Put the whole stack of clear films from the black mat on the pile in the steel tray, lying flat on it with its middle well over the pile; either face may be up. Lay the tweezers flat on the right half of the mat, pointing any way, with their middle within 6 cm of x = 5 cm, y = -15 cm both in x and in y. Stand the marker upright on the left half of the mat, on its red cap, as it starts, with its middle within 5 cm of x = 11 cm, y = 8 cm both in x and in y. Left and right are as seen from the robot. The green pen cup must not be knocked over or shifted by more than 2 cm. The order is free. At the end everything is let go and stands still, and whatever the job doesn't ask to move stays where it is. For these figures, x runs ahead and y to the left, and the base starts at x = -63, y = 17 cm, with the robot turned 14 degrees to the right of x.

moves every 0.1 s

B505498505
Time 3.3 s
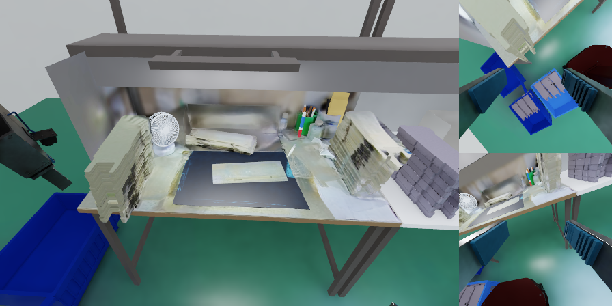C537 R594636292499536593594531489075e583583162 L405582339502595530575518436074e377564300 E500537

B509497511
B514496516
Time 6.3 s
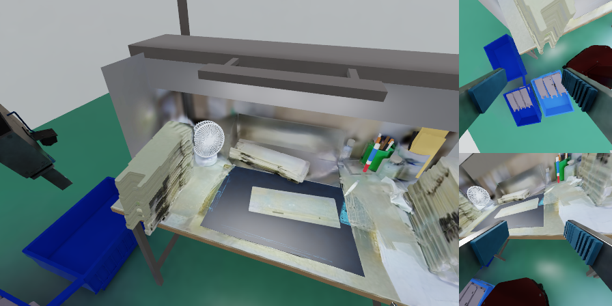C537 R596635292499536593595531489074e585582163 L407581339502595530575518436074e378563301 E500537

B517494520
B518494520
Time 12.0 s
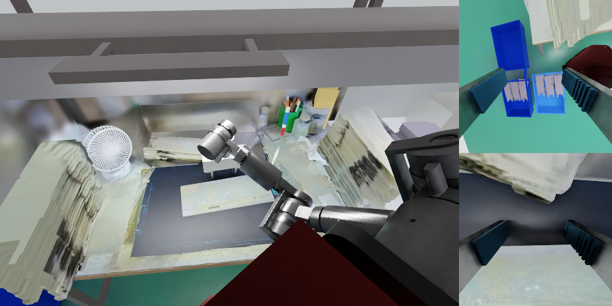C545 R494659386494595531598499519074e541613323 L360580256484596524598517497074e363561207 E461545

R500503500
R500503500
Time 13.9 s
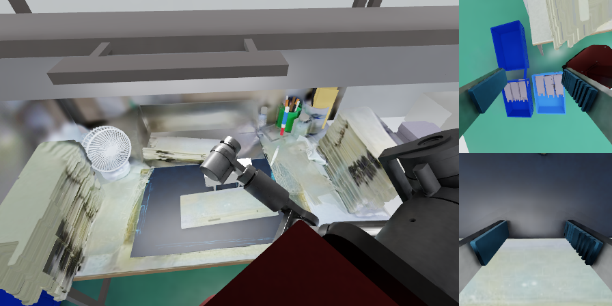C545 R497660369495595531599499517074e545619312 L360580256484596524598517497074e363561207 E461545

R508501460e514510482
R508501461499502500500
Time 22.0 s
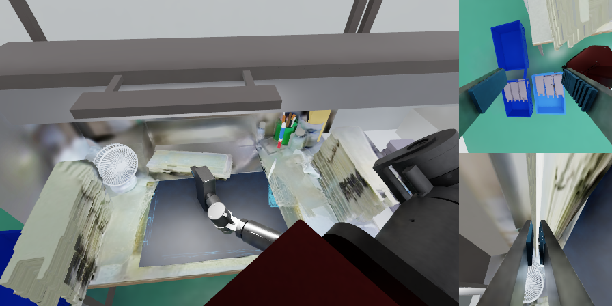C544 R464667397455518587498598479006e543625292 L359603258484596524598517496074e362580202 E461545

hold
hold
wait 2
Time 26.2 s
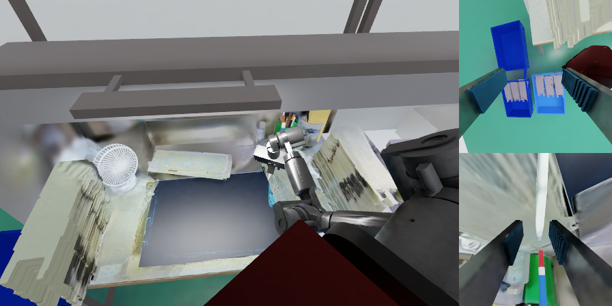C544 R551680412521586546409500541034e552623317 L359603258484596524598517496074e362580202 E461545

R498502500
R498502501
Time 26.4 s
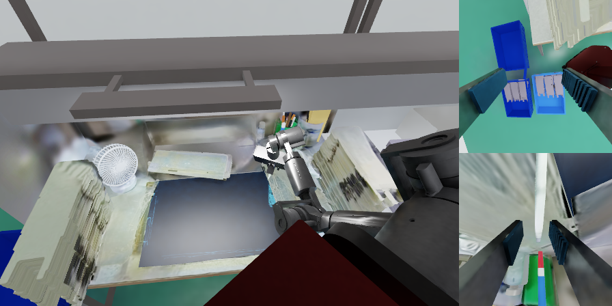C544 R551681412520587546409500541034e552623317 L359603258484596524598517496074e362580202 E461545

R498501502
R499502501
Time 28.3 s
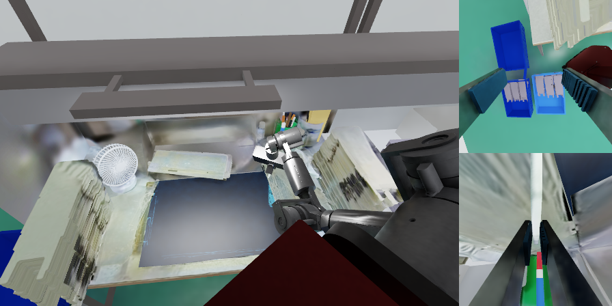C544 R550682413521586546409500541010e552623317 L359603258484596524598517496074e362580202 E461545

R497488495
R490484484
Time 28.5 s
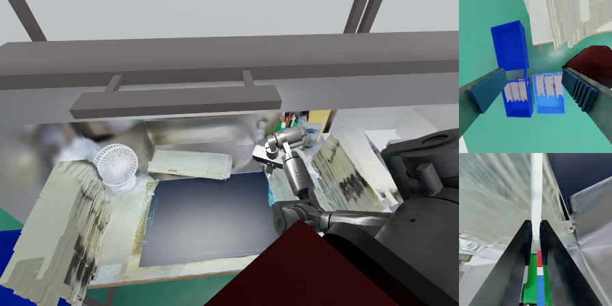C544 R550680412521586546409500541010e551623316 L359603258484596524598517496074e362580202 E461545

R483481473500498500491
R474488459500496500491
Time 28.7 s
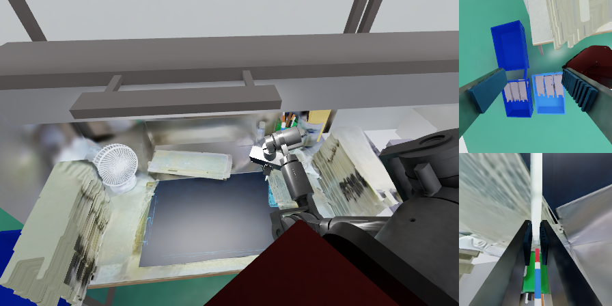C544 R545676404519586547408499539010e549624310 L359603258484596524598517496074e362580202 E461545

R468496449500495500491
R464501443499495500491
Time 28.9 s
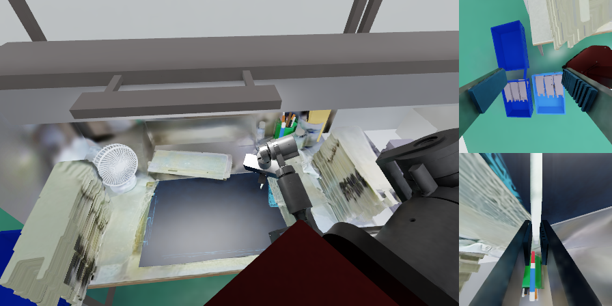C544 R537675393518586547407499536010e547626301 L359603258484596524598517496074e362580202 E461545

R464502442499495500491e502505457
R464502442500494500491e506503460
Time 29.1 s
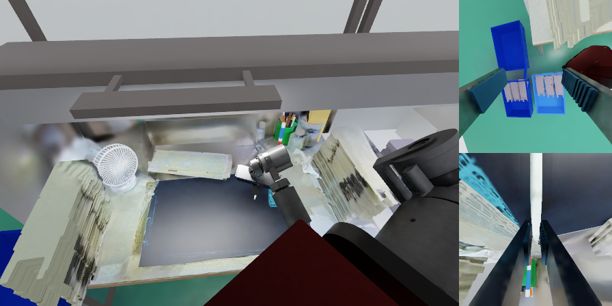C544 R529676381516586548405499533010e547627292 L359603258484596524598517496074e362580202 E461545

R465503443500494500491
R470506450500496500491
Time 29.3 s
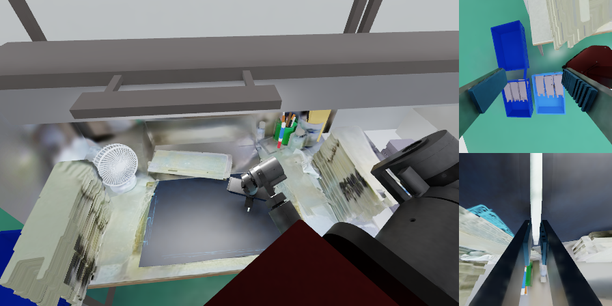C544 R522677370514587548404499529010e547627283 L359603258484596524598517496074e362580202 E461545

R475508459500497500491
R483511472e510501490
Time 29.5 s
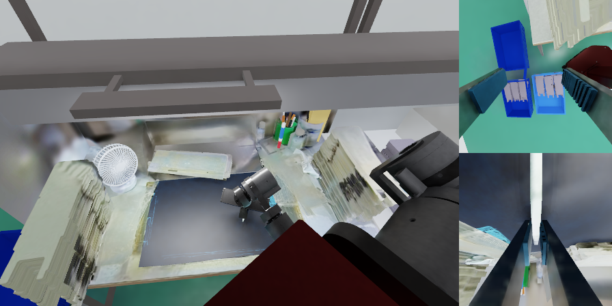C544 R517678362513586549404499528010e547626278 L359603258484596524598517496074e362580202 E461545

R488514481e513503500
R495511489
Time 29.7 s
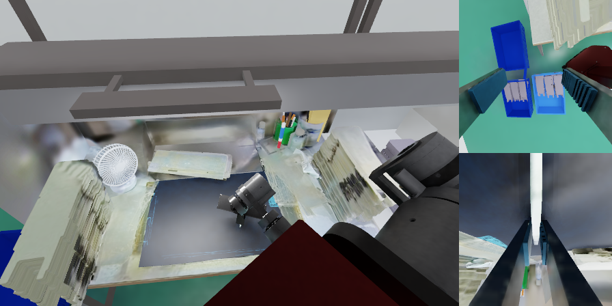C544 R516681359513586549404499528010e549627278 L359603258484596524598517496074e362580202 E461545

R496507493
R498503497
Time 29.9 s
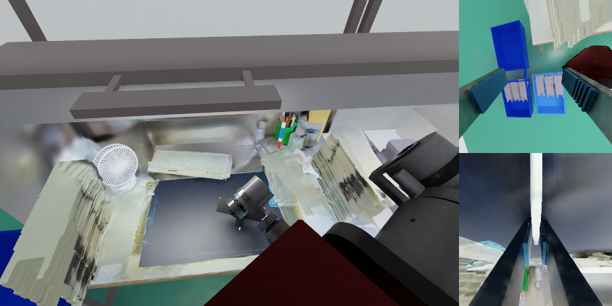C544 R515683358513586549404499527010e550627278 L359603258484596524598517496074e362580202 E461545

Re506502507
Re506502508
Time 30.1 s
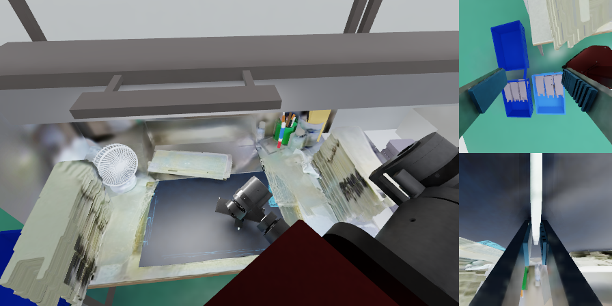C544 R514683358513586549404499527010e551627279 L359603258484596524598517496074e362580202 E461545

hold
hold
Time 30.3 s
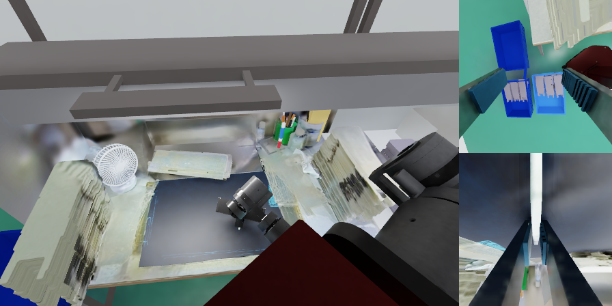C544 R515683358513586549404499527010e551627279 L359603258484596524598517496074e362580202 E461545

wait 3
R500499500500499500517
R500499500500499500517
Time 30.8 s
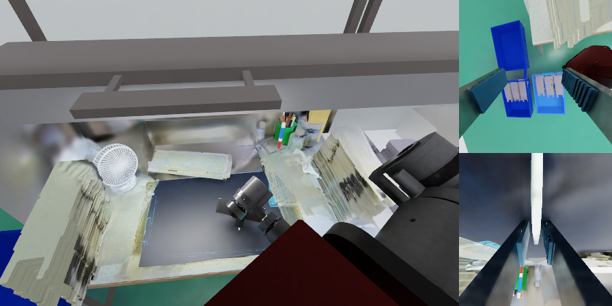C544 R515683358513586549404499527022e551627279 L359603258484596524598517496074e362580202 E461545

R500500500500500500508
hold
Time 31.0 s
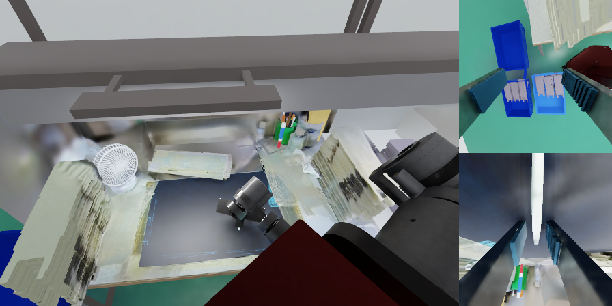C544 R515683358513586549404499527026e551627279 L359603258484596524598517496074e362580202 E461545

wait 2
R500493501500500500508
R500486503500500500508
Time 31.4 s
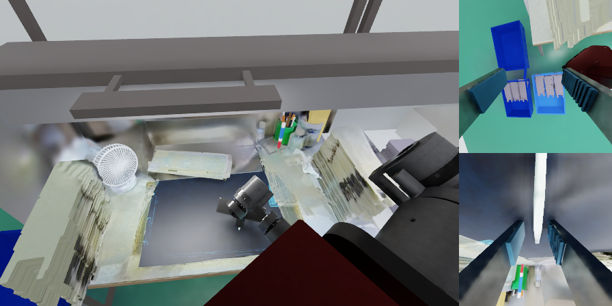C544 R515681358514586549404500527032e551627280 L359603258484596524598517496074e362580202 E461545

R505479513502501499500e504502521
R510473524504501498500e507503530
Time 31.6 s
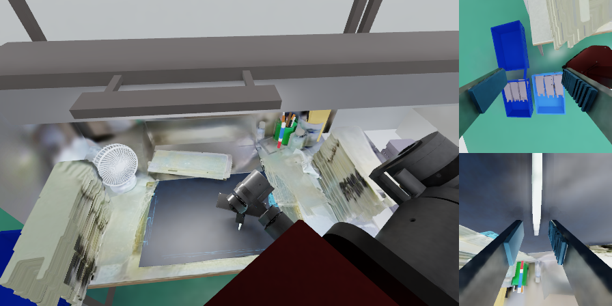C544 R516677361514585550404500527033e552628284 L359603258484596524598517496074e362580202 E461545

R519475540507502497500
R524479551510504497500
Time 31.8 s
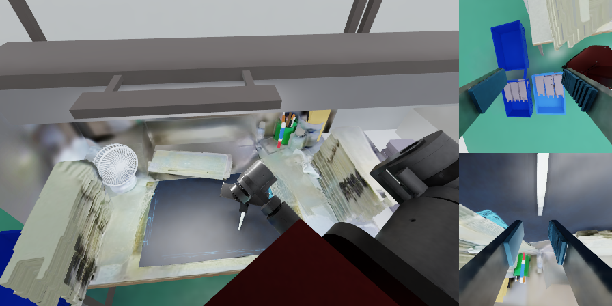C544 R520672370517582555404500529033e553628290 L359603258484596524598517496074e362580202 E461545

R527481557511504496500
R528483559511504495500e512498534
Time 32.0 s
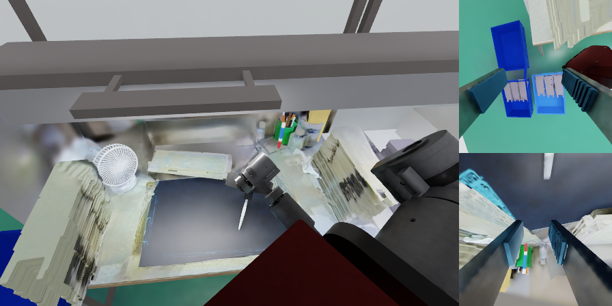C544 R526668382521577560405501532033e555628296 L359603258484596524598517496074e362580202 E461545

R529483559511504495500e512497533
R529482559512504496500
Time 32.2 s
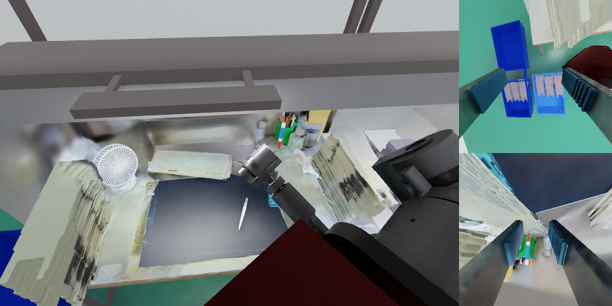C544 R533664395526571566406502535033e558628303 L359603258484596524598517496074e362580202 E461545

R529483559512504496500
R529483559511504496500
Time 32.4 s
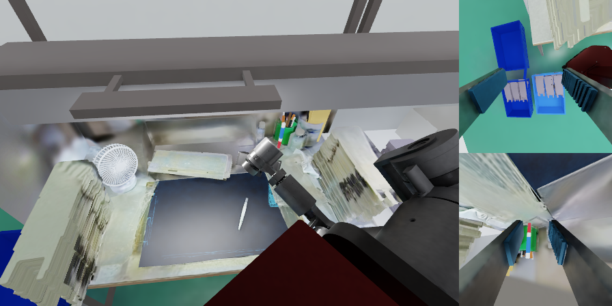C544 R538661407530564571407501537033e559626309 L359603258484596524598517496074e362580202 E461545

R530484557510503496500
R531485555510503496500e502492523
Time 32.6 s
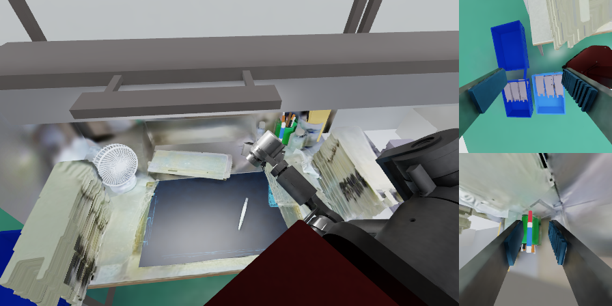C544 R543659416532560574408501539033e561625314 L359603258484596524598517496074e362580202 E461545

R531488548508503497500e502493519
R530491541506502498500
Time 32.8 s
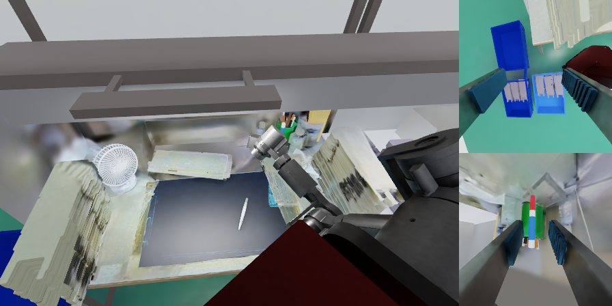C544 R552656428536553577409502541033e562623319 L359603258484596524598517496074e362580202 E461545

R523494529504502499500
R515496518503501499500
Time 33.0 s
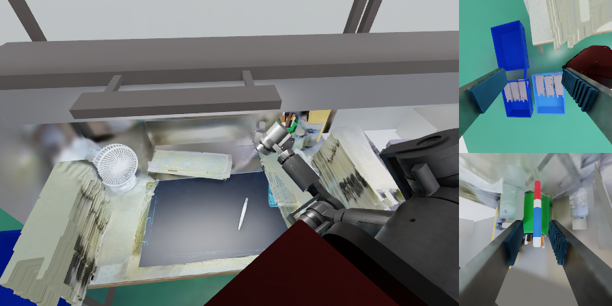C544 R557655434538550578410501543033e563622322 L359603258484596524598517496074e362580202 E461545

R507498508
R502499502
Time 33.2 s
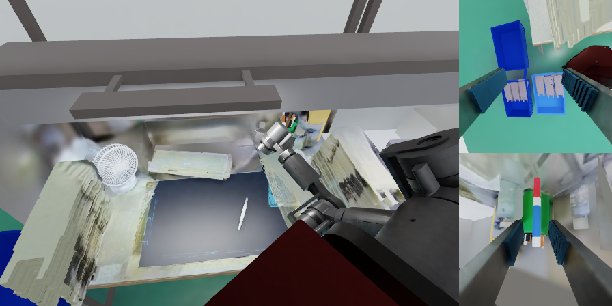C544 R557655435537550578409501543033e564622322 L359603258484596524598517496074e362580202 E461545

hold
hold
R502500507
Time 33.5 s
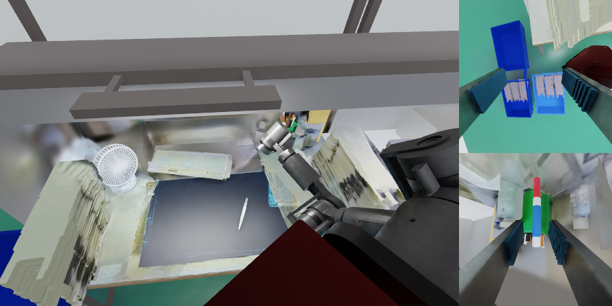C544 R557655435537550578409501542033e564622323 L359603258484596524598517496074e362580202 E461545

R505500513
R509499522500501501500
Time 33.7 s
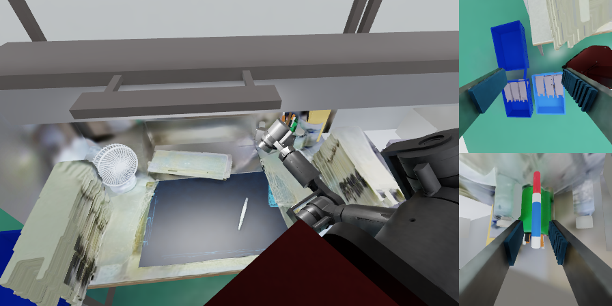C544 R559655439538550578410501543033e564620325 L359603258484596524598517496074e362580202 E461545

R512499528
R510498523
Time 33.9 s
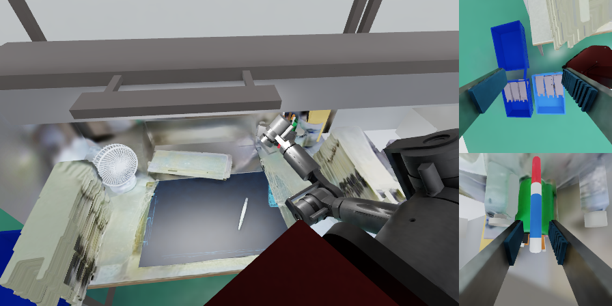C544 R562655444538550578410501543033e563618329 L359603258484596524598517496074e362580202 E461545

R507499516
R504499508500500500466
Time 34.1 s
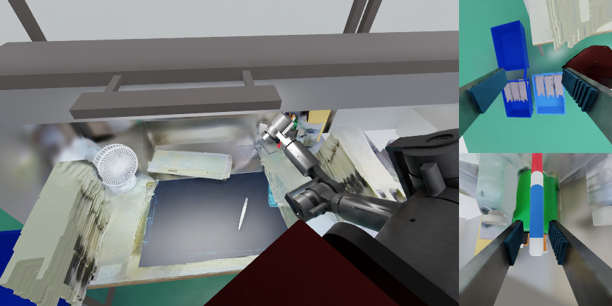C544 R563655447538550578410501543025e564617331 L359603258484596524598517496074e362580202 E461545

R501499502500500500466
R500500500500500500484
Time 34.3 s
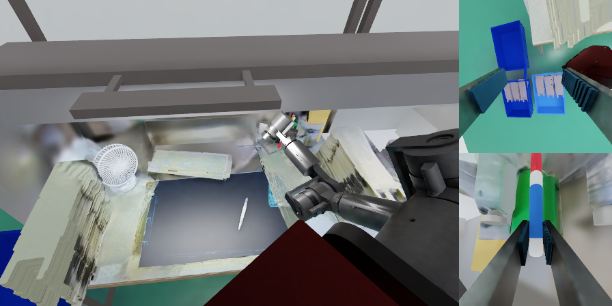C544 R563655447538550578410501543016e564616331 L359603258484596524598517496074e362580202 E461545

R500499500500500500485
R500499500500500500485
R497495495
R495491490
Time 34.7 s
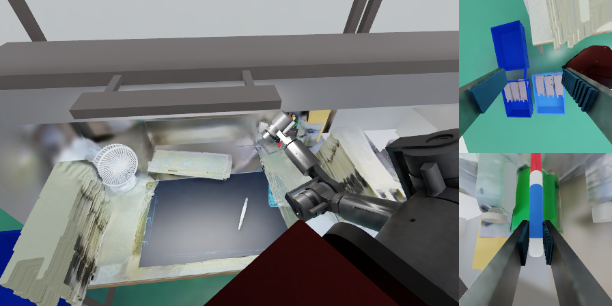C544 R562653446538550578410500544016e564617330 L359603258484596524598517496074e362580202 E461545

R485488475500494500490
R477487461500489500490
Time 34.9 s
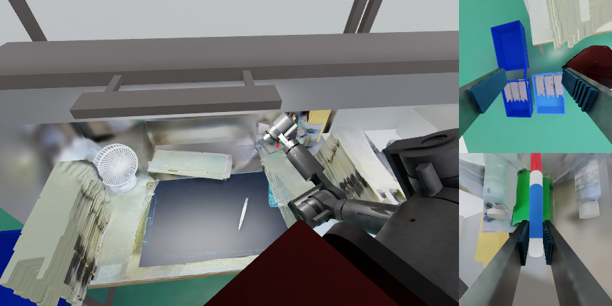C544 R558650440533549580408500538016e566620325 L359603258484596524598517496074e362580202 E461545

R469493448499484500490
R463496441499480500490e518522445
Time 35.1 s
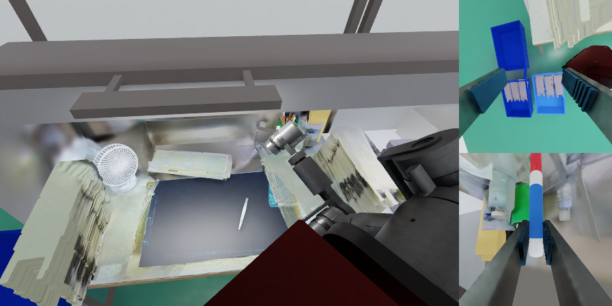C544 R553648433526549583404500530016e569624318 L359603258484596524598517496074e362580202 E461545

R460497438499478500490e518518444
R459497438500479501490
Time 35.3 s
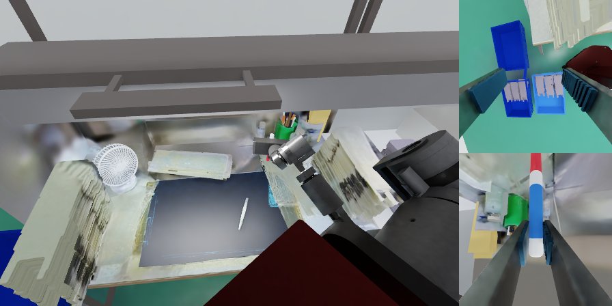C544 R542648416509550586400501510016e574628304 L359603258484596524598517496074e362580202 E461545

R454499443500480501490
R450500447499480500490
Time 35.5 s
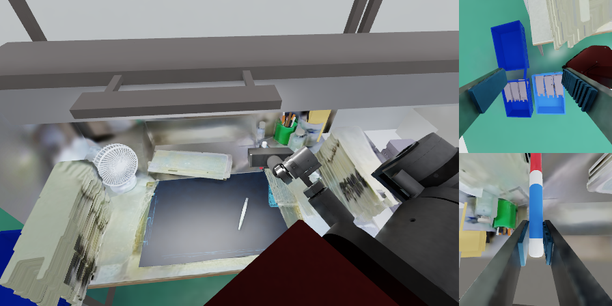C544 R532648405496550586400501495016e578629296 L359603258484596524598517496074e362580202 E461545

R445500452500481500490
R441501456500482500490e495501478
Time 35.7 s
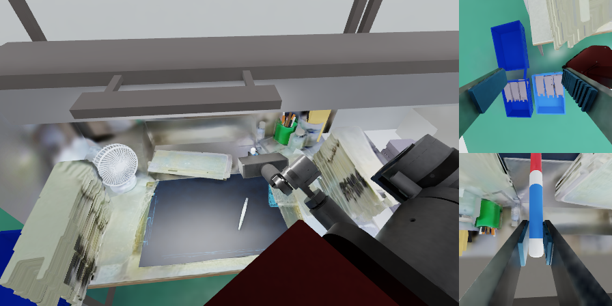C544 R523647398487550586401500484016e579630293 L359603258484596524598517496074e362580202 E461545

R440502457500483500490e491501483
R439501458500483501490
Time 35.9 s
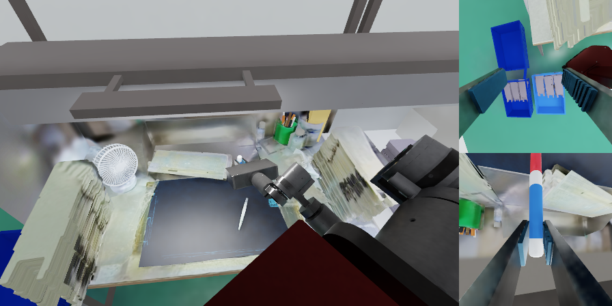C544 R510648389476550583404501472016e577630289 L359603258484596524598517496074e362580202 E461545

R439501458500482500490
R439500458500483500490
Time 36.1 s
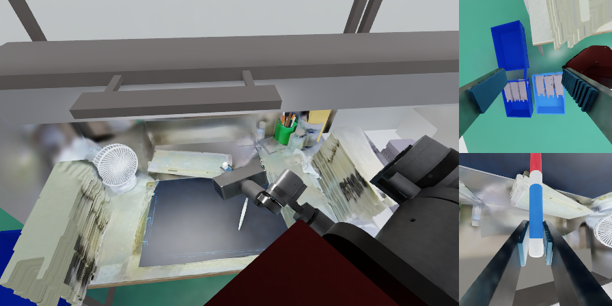C544 R494648378463550578410501456016e574630288 L359603258484596524598517496074e362580202 E461545

R440500458500483500490
R439500457500483500490e488499512
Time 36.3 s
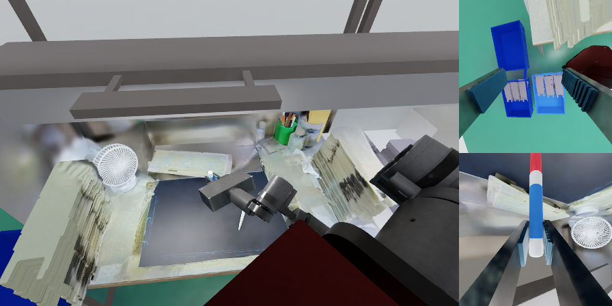C544 R484649371455550574415501448016e572630287 L359603258484596524598517496074e362580202 E461545

R442502459500484500490e486498515
R445502463500485500490
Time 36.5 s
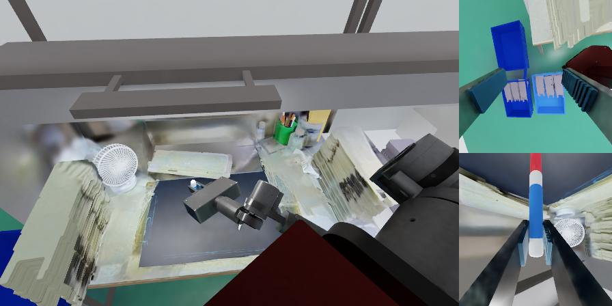C544 R468650360445550566423500436016e568630291 L359603258484596524598517496074e362580202 E461545

R455505470500490500490
R463508476500494500490
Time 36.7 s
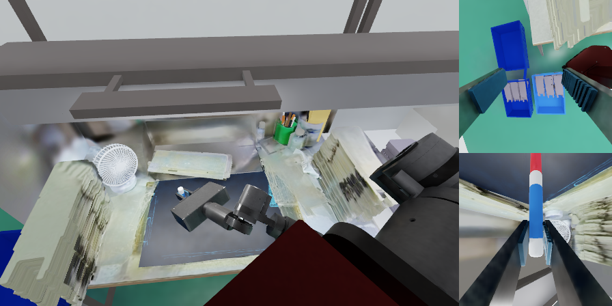C544 R459652354441551562428500431016e564629291 L359603258484596524598517496074e362580202 E461545

R476508485e487498504
R486505491e492498505
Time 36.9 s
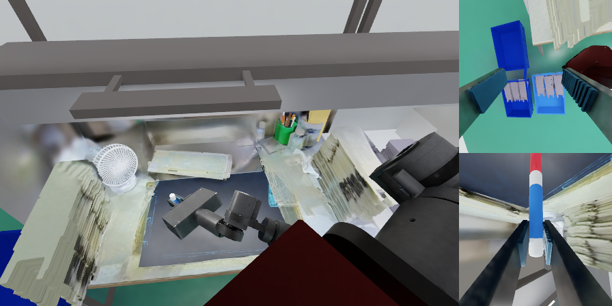C544 R454653351439551561429500430016e561629292 L359603258484596524598517496074e362580202 E461545

R495502497
hold
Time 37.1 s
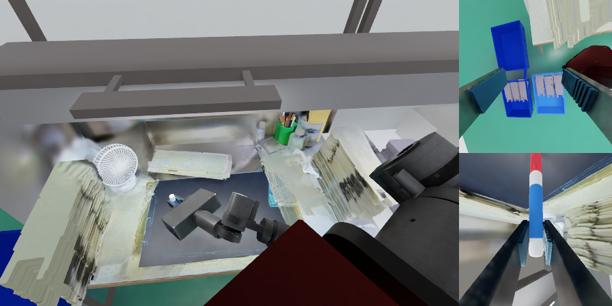C544 R454654351440551561429500430016e561629292 L359603258484596524598517496074e362580202 E461545

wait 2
R499500500
R500502499501501501490
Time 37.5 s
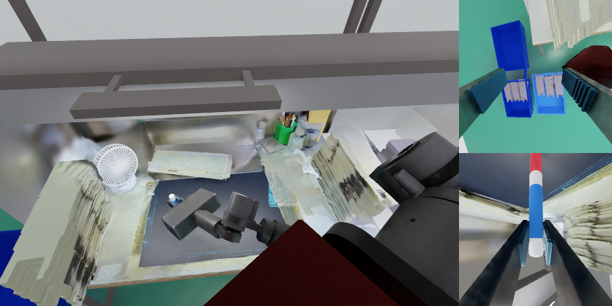C544 R454654351440550562428500430016e561629292 L359603258484596524598517496074e362580202 E461545

R500502499
R500504499
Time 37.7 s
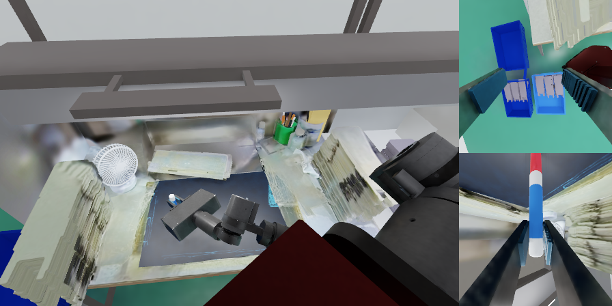C544 R454654351440550563428500431016e561629291 L359603258484596524598517496074e362580202 E461545

R500503500
R500502500e502499507
